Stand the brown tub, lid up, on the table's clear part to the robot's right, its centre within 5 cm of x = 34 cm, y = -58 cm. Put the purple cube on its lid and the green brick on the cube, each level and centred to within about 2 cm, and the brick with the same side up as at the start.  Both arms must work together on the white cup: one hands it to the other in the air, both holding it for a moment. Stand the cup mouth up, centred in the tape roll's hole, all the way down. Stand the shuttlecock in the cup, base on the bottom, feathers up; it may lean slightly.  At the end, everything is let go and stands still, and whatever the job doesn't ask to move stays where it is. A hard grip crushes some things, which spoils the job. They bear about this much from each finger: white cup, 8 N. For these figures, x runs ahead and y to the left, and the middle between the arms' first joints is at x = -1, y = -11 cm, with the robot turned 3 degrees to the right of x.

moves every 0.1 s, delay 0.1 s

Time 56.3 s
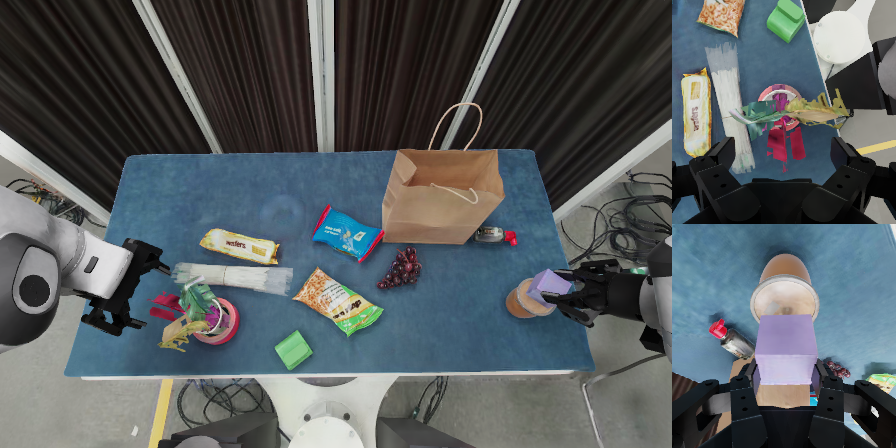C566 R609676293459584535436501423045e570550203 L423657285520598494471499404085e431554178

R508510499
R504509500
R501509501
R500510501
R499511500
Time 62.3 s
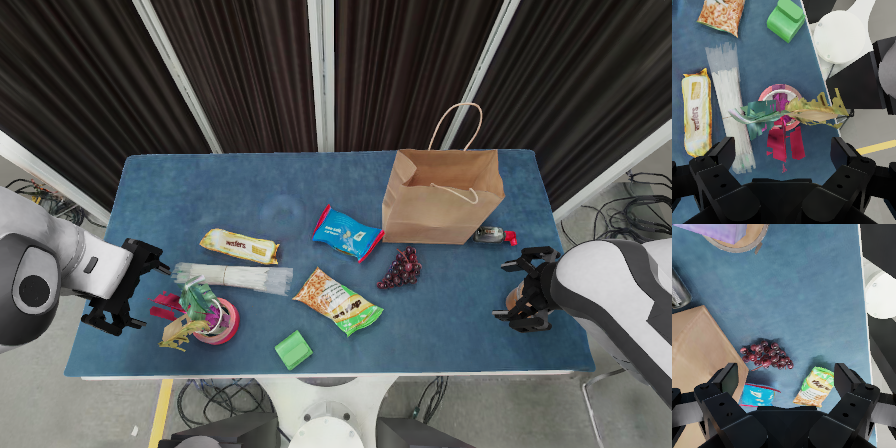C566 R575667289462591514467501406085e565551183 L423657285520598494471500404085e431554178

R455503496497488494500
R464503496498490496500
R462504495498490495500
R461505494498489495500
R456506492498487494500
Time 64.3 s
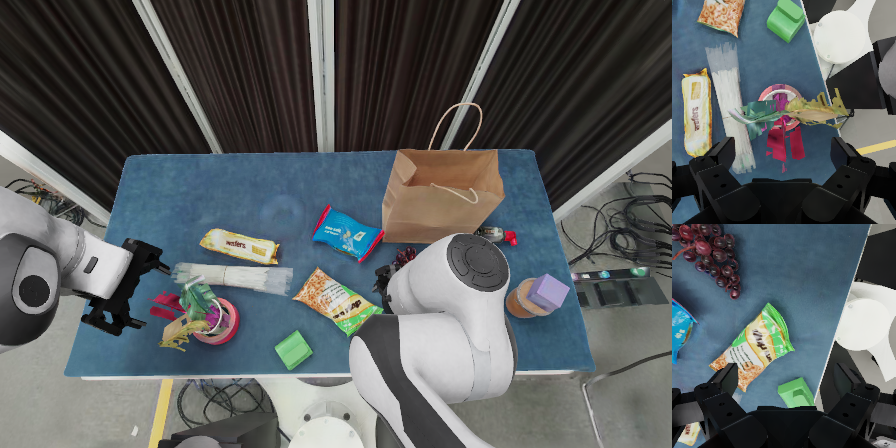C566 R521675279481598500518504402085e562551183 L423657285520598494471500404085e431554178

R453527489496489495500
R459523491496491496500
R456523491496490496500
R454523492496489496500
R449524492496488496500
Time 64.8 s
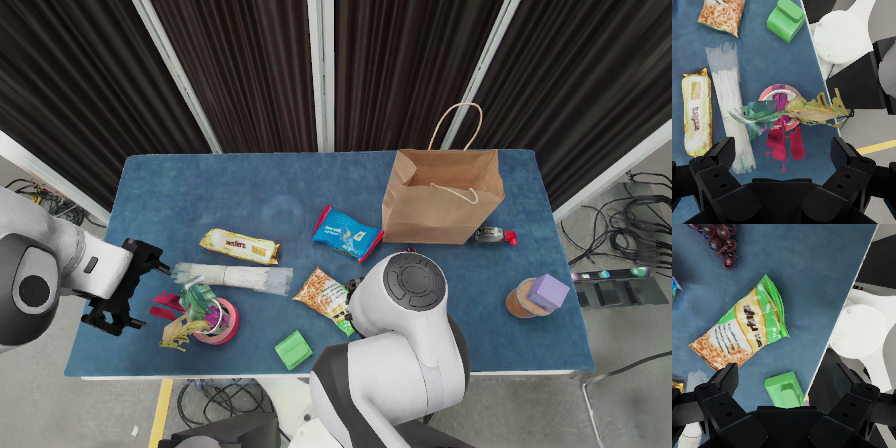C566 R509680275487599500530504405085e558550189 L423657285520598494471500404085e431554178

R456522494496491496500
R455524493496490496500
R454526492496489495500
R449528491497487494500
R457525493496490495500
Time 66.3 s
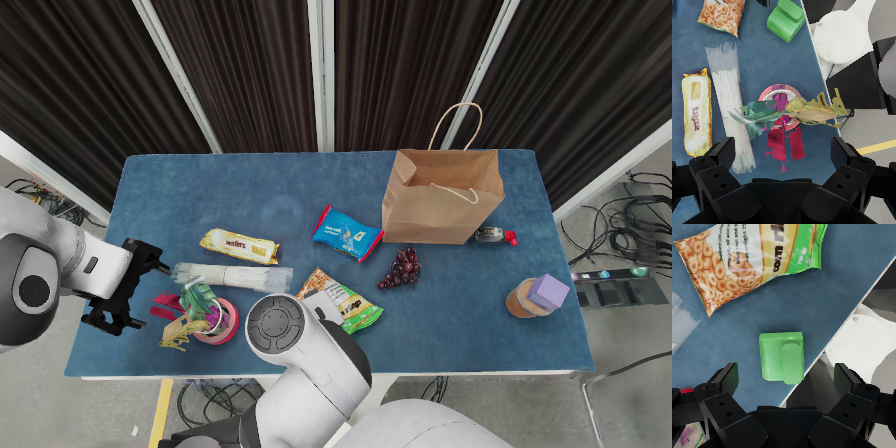C566 R482693268498600503556504417085e543550210 L423657285520598494471500404085e431554178

R483523496496496497500
R483522496496496498500
R484520496496497498500
R486518497496498498500
R488516497496498498500
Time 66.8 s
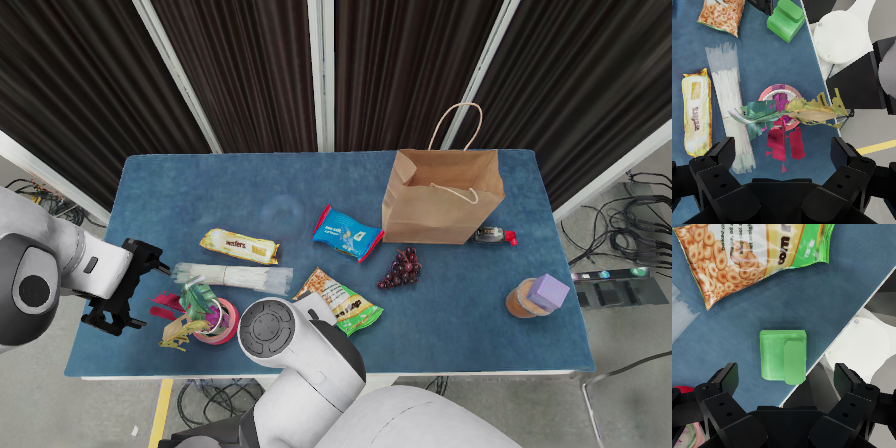C566 R480695268499600503558503419085e541550213 L423657285520598494471500404085e431554178

R489515497496498499500
R489514497496498499500
R489514497496499499500
R491514497496499498500
R495514497496499498500
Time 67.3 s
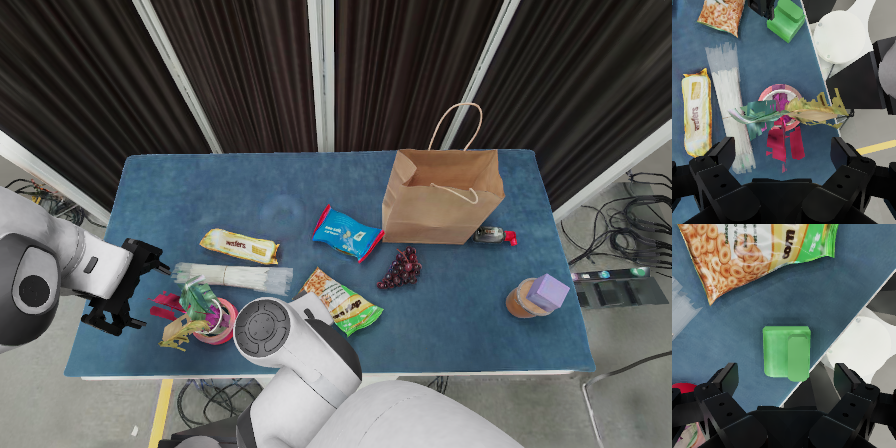C566 R477696268498600503559503420085e540551215 L423657285520598494471500404085e431554178

R499512496497500498500
R503508497497500498500
R504503499
R504499500
R503496501
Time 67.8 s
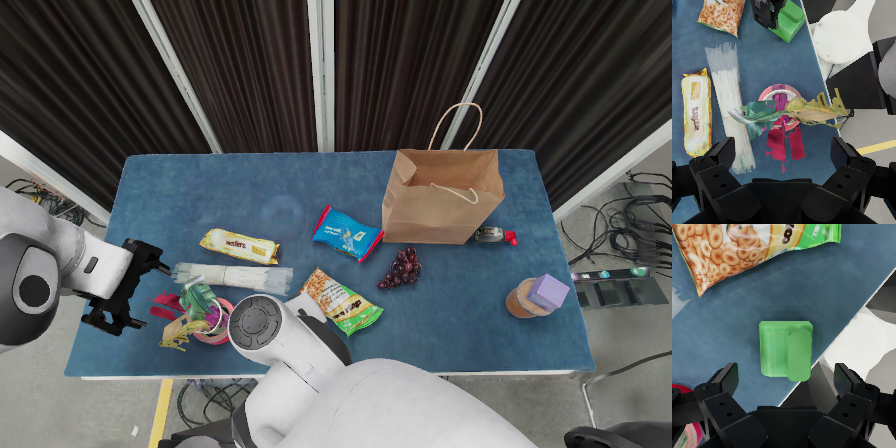C566 R476700267500600499559499420085e537552220 L423657285520598494471500404085e431554178

R502496500
R502496500
R502496500
R502496500
R502496500
R502496500
R502496500
R502497500
R502498499
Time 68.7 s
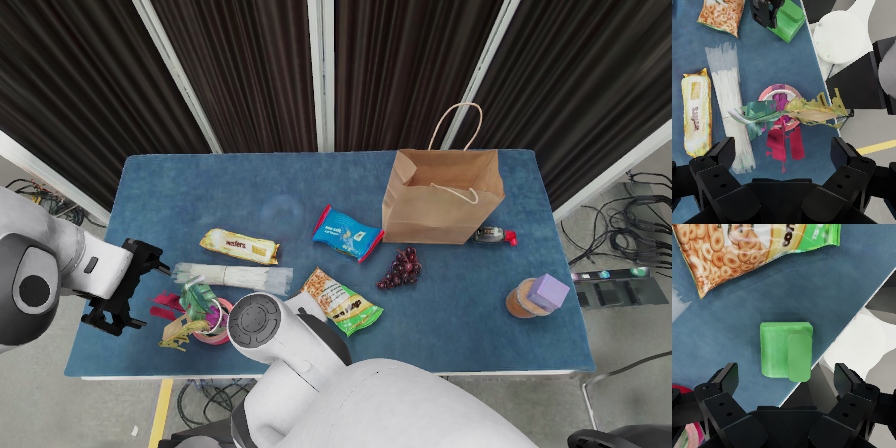C566 R476699268500600499559499420085e537552219 L423657285520598494471500404085e431554178

R502500499
R502501498
R502501498
R502502498
R502501498
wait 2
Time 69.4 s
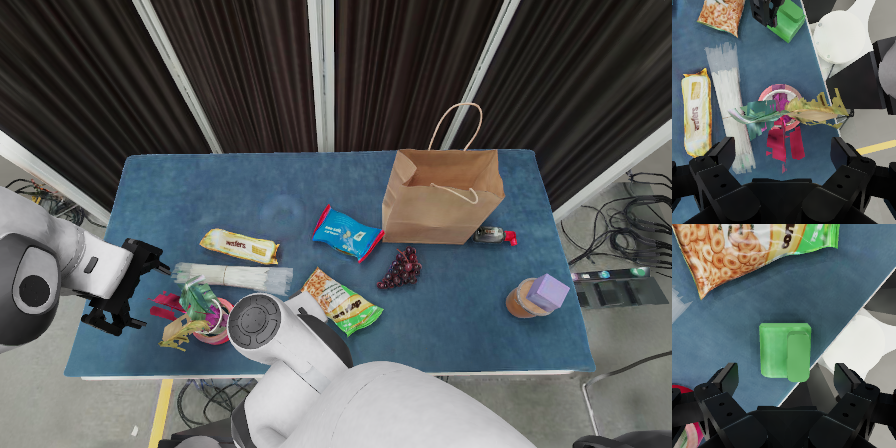C566 R477699267501600499560499420085e538552219 L423657285520598494471500404085e431554178

hold
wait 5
R499512501
R498523502
R498537503
R496549503
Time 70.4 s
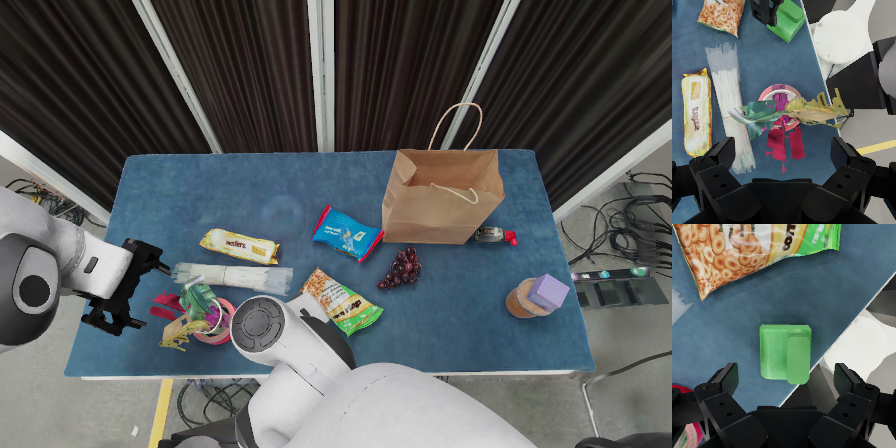C566 R478700268500600502561501421085e537553221 L423657285520598494471500404085e431554178

R494551502
R492549501497502500500
R491537503497502500500
R489525505
R488516506499502499460
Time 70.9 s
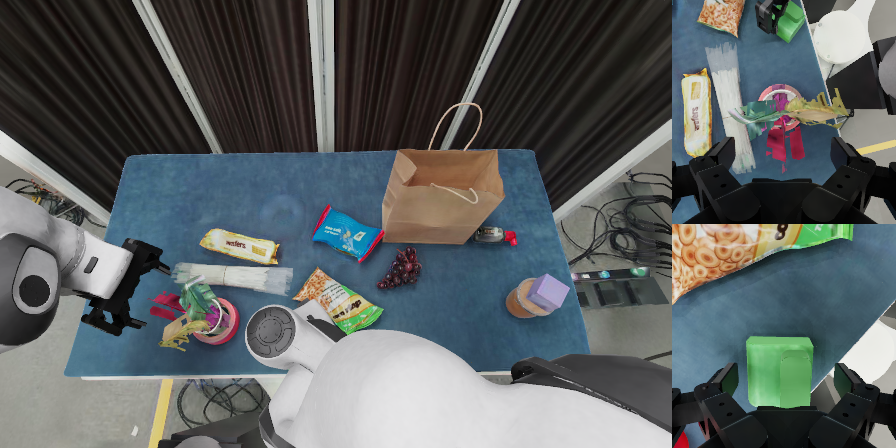C566 R479712267500600500561500421085e532557229 L423657285520598494471500404085e431554178

R489511506499502499460
R490510505499502499460
R492510504499501499460
R496511502498501499460
R499511500498501499460
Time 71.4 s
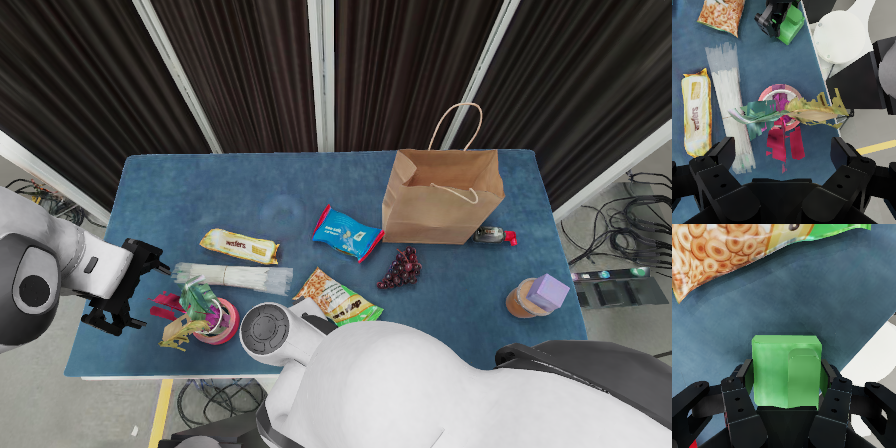C566 R476712269499600502560502420056e530558231 L423657285520598494471500404085e431554178

R501511498498500499460
R501511498
R501511498
R501511498
R501511498
R504500498
R506488499
R520472501
R534455503
R546450506
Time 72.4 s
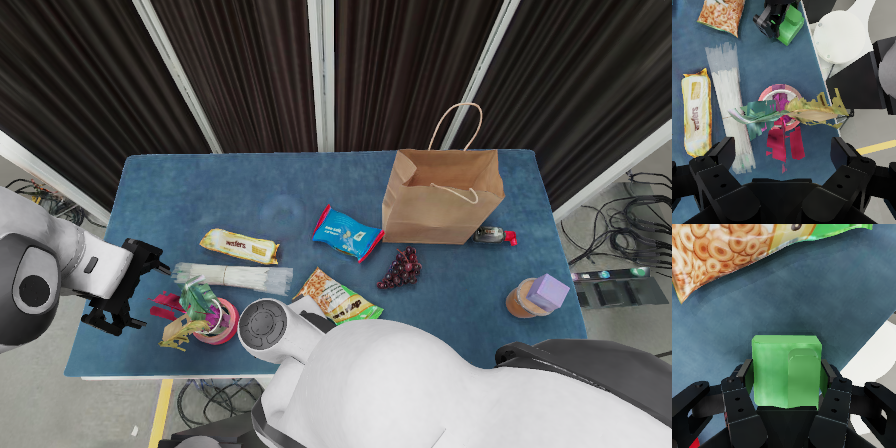C566 R477710270500600499559499420056e533557228 L423657285520598494471500404085e431554178

R556452505
R562459501
R550472495
R550477494
R550479496
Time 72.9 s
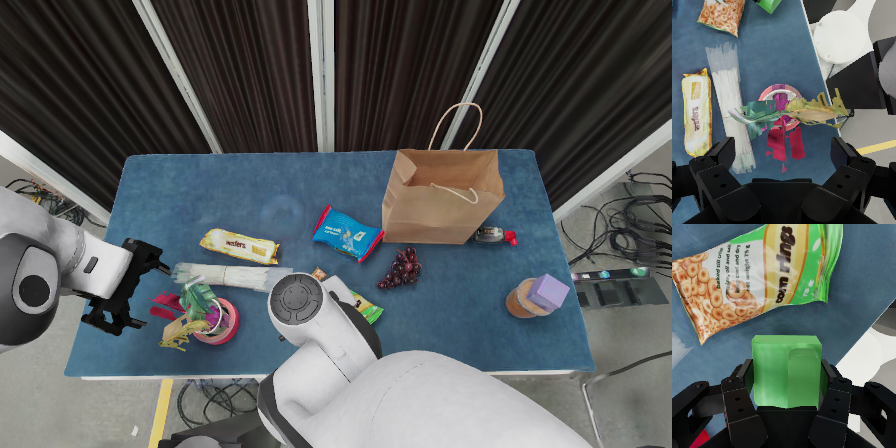C566 R491698274500600500560500420056e542551216 L423657285520598494471500404085e431554178

R555478498
R547481498
R548480497
R549479496
R553478496
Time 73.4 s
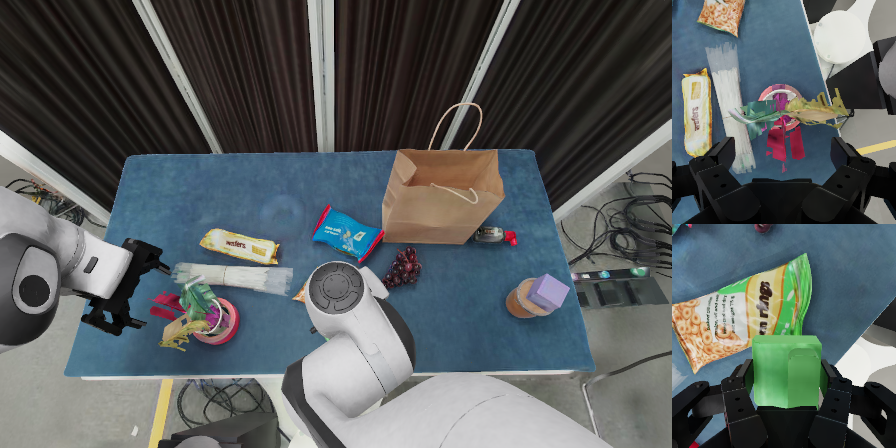C566 R505693277501600499560499420056e549549207 L423657285520598494471500404085e431554178

R545481495
R546481495
R547482494
R552481495
R544484494
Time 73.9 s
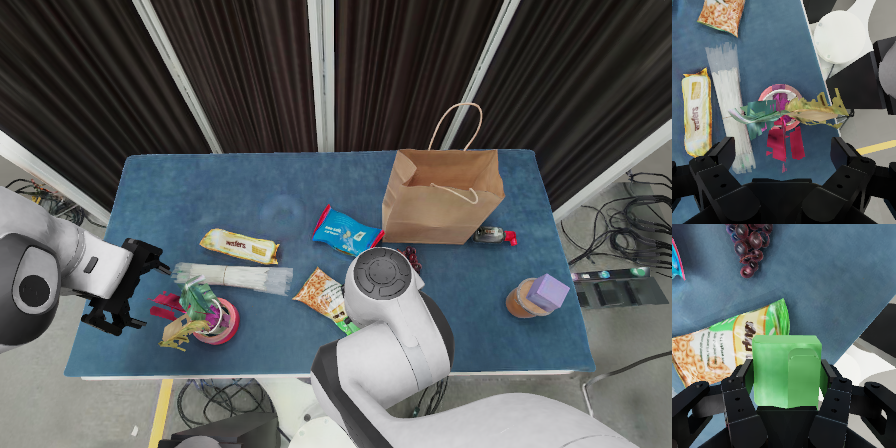C566 R519687280500600499559499419056e554549199 L423657285520598494471500404085e431554178

R546484494
R548485494
R552484495
R543487493
R544486493
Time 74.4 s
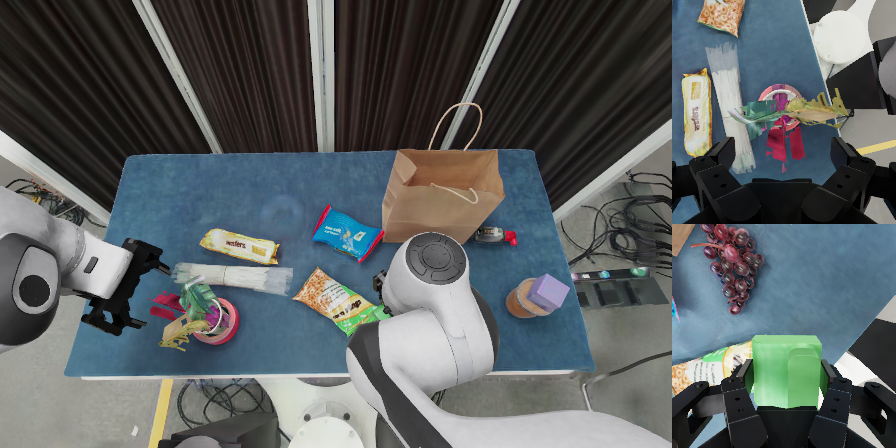C566 R534683283500600499559499419056e558549193 L423657285520598494471500404085e431554178

R545486493
R549485494
R540488493
R540487493
R541486494
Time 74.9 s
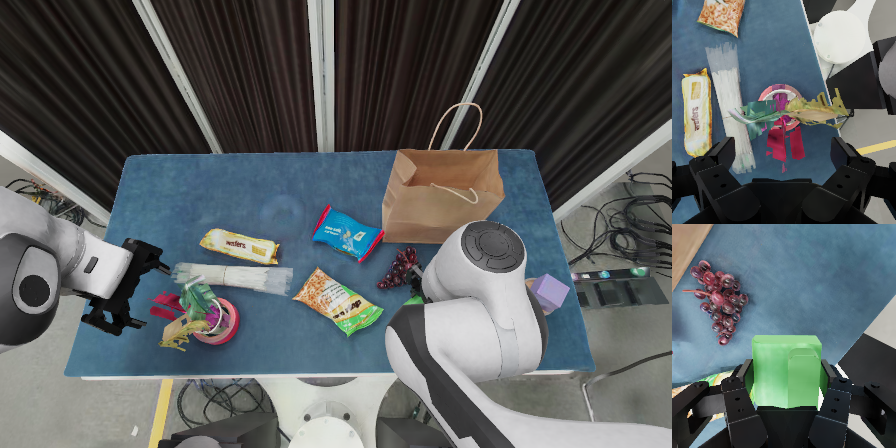C566 R548679284500600499559499419056e559550188 L423657285520598494471500404085e431554178

R546484496
R538485496
R539484498
R540484498
R544484499
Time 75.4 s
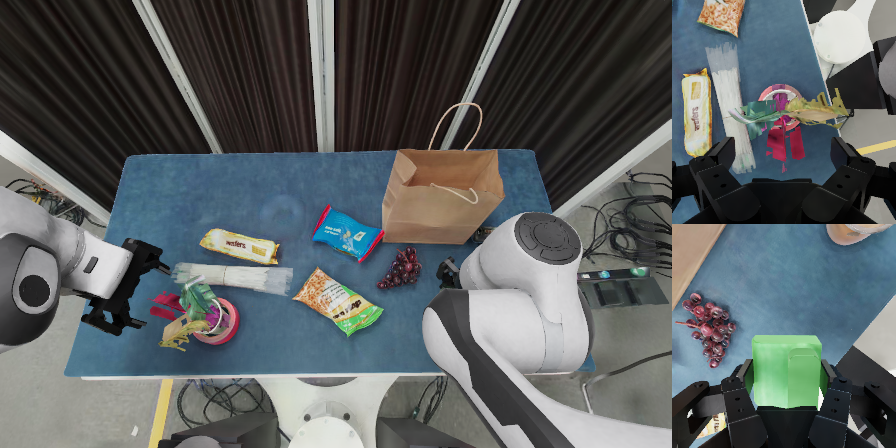C566 R562676286500600500559500419056e560550186 L423657285520598494471500404085e431554178

R536487497
R537487497
R539488498
R544488499
R535491499
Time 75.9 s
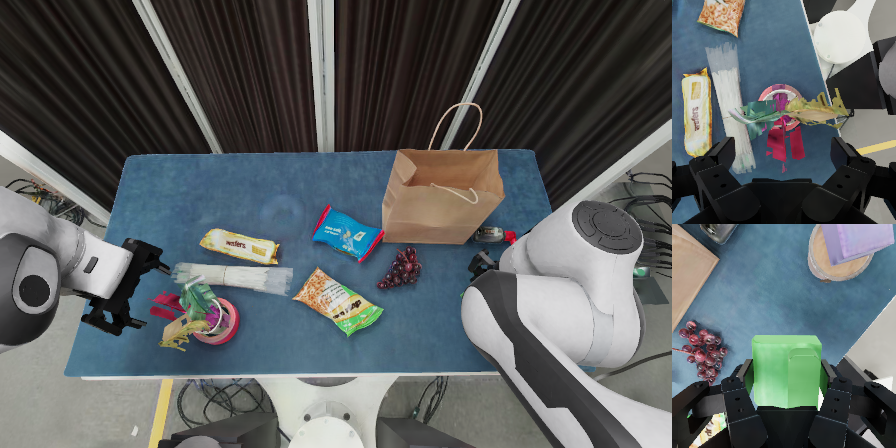C566 R577671288500600501559501419056e561550186 L423657285520598494471500404085e431554178

R537493500
R539494501
R545495502498498500490
R537498501497498500490
R539499502497498500490
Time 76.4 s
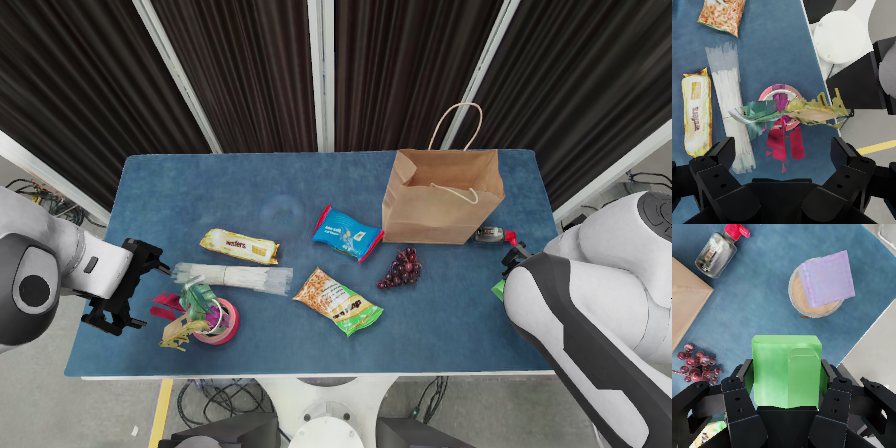C566 R591668290500600502558502419056e562550187 L423657285520598494471500404085e431554178

R541500503497498500490
R544499504497498500490
R536500502497498500490
R530507501497498500490
R523513500497497500490
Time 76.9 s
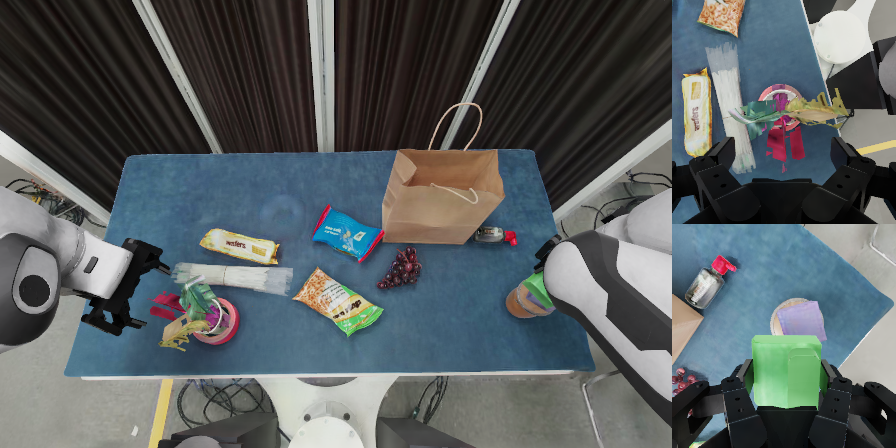C566 R605667292501600502558501418056e564549194 L423657285520598494471500404085e431554178

R519517500498497501490
R518517501
R516515501
R510513501
R505512501
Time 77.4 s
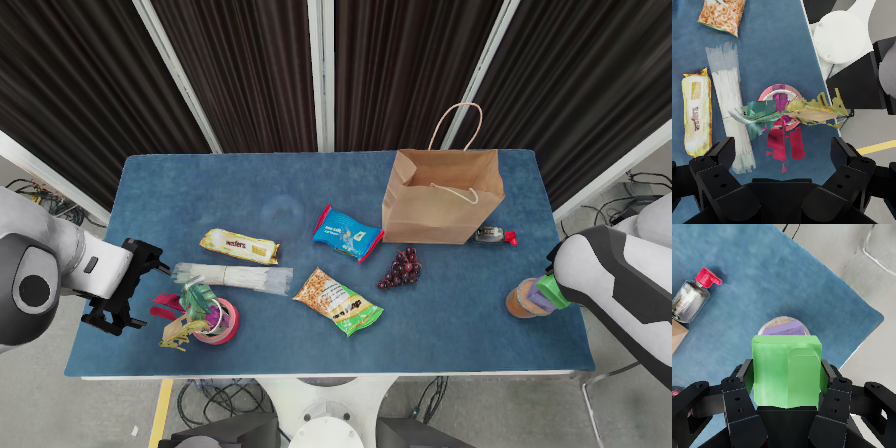C566 R612672292502600499559498419056e565549201 L423657285520598494471500404085e431554178

R501512501
R500512501
R499512501
R499511500
R498508500
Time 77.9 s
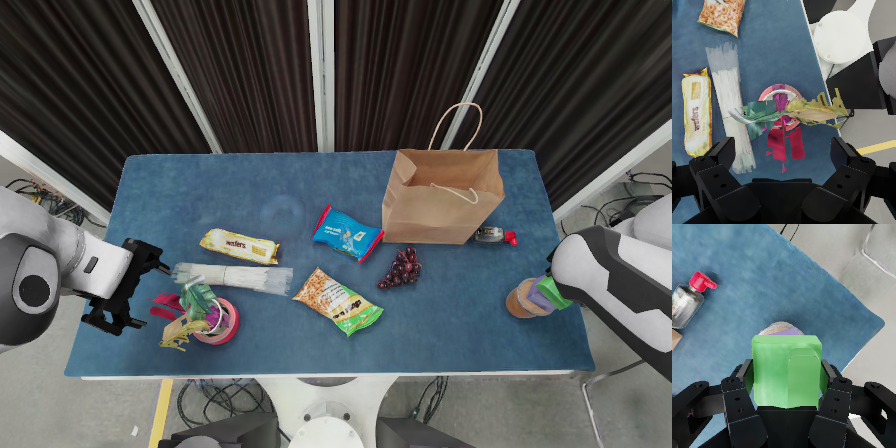C566 R613675293502600499559498419056e565549204 L423657285520598494471500404085e431554178

R498506499
R497504499
R497503500501499503490
R497503500501499503490
R497503500501499503490
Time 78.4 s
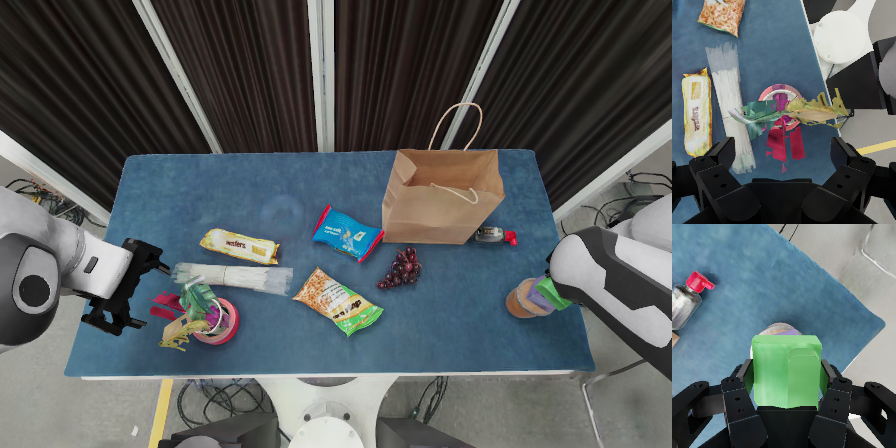C566 R613676293502600499559498419056e565549205 L423657285520598494471500404085e431554178

R498503499
R499502499
hold
hold
hold
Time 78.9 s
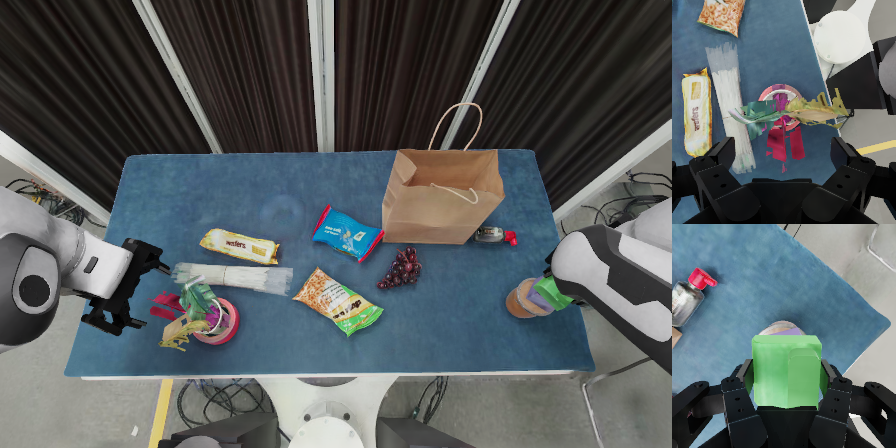C566 R613676293500600499560500420056e565549206 L423657285520598494471500404085e431554178

hold
R498500500
hold
hold
hold
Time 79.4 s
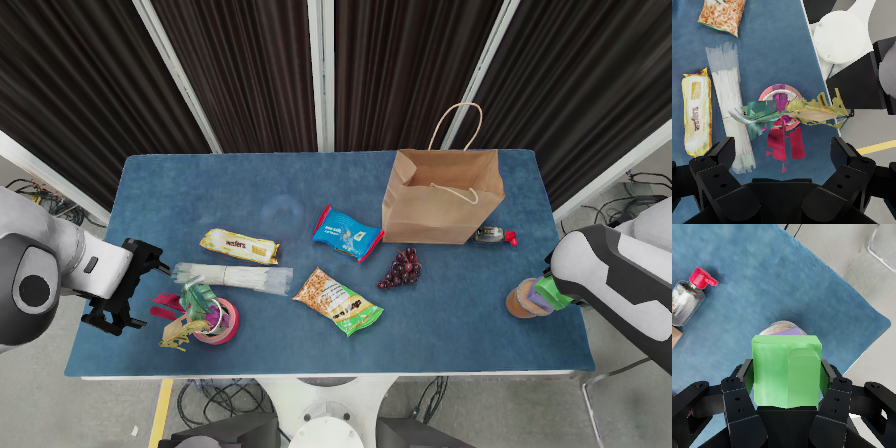C566 R612676293500600499560500420056e565549206 L423657285520598494471500404085e431554178

hold
R499502499
R499503499
R499504499
R499505499
R499505499
R500504500
R500502500500500500530
